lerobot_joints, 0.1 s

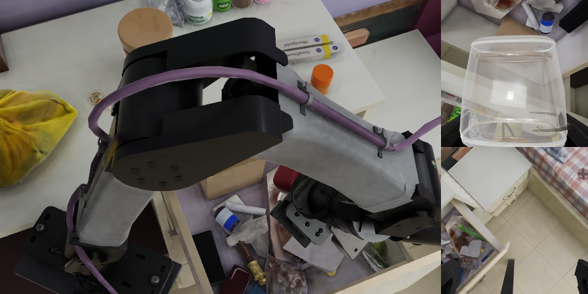R joints -13 76 92 -78 -6 -10, 283 -275 315, 48 0 -88, -1 -100 -1, 90. L joints -66 112 70 -67 -31 34, 188 13 67, 36 45 -82, -92 32 -22, 69. Camera -116 5 716, 44 18 -88, 40 -92 1
{"right_j1.pos": -12.8, "right_j2.pos": 75.5, "right_j3.pos": 91.5, "right_j4.pos": -78.0, "right_j5.pos": -6.5, "right_j6.pos": -10.3, "right_grip.pos": 100, "left_j1.pos": -66.3, "left_j2.pos": 112.0, "left_j3.pos": 70.4, "left_j4.pos": -66.7, "left_j5.pos": -30.5, "left_j6.pos": 34.2, "left_grip.pos": 77}

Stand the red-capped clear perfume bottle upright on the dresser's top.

{"right_j1.pos": -12.8, "right_j2.pos": 75.5, "right_j3.pos": 91.5, "right_j4.pos": -78.0, "right_j5.pos": -6.5, "right_j6.pos": -10.3, "right_grip.pos": 100, "left_j1.pos": -66.3, "left_j2.pos": 111.1, "left_j3.pos": 70.5, "left_j4.pos": -68.5, "left_j5.pos": -30.7, "left_j6.pos": 33.9, "left_grip.pos": 69}
